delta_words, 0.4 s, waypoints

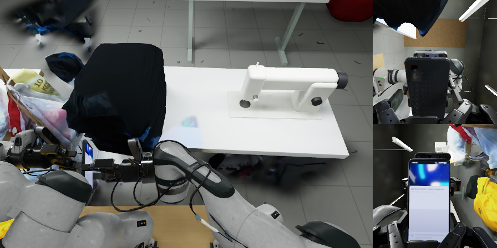R -318 704 268, -100 0 -5, 0 100 -1, 77. L -347 702 310, 100 0 -8, 0 -100 1, 89. Camera 1707, 1 84 55, 100 -1 0

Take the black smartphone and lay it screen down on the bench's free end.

R right 0 close 17 L right 20 down 1 near 2 tipaway 0 close 29
